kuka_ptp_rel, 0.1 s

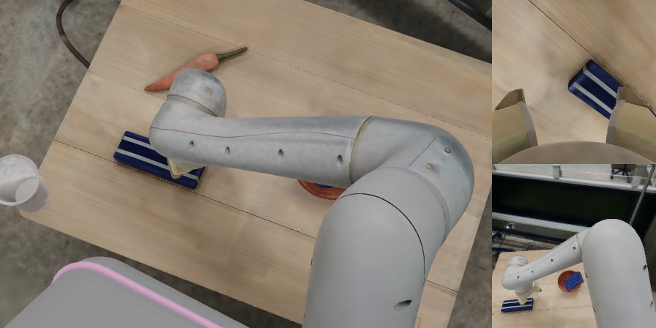R joints 20 41 57 100 -42 62 -131, 436 205 88, 3 3 -100, -68 73 0, 89. Camera 149 -7 1310, 25 11 -96, 41 -91 0

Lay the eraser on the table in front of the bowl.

PTP_REL {A1 1.57, A2 0.81, A3 -0.11, A4 -1.04, A5 -0.22, A6 0.59, A7 -6.11}
GRIP(90.2)
